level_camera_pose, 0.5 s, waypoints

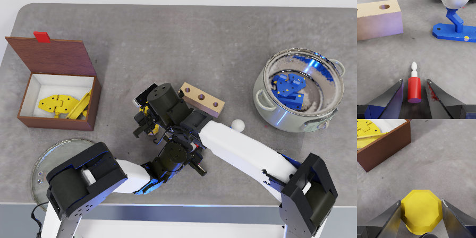R -79 733 361, -49 70 52, 72 -1 69, 44. L 68 871 307, 60 51 62, 71 3 -70, 26. Camera 882, 1 91 41, 100 -1 0
R480683340451570552572499569044 L517718327560551562571503430026

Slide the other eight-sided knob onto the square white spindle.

R480685340451570552572498569000 L517718327560551562571503429026
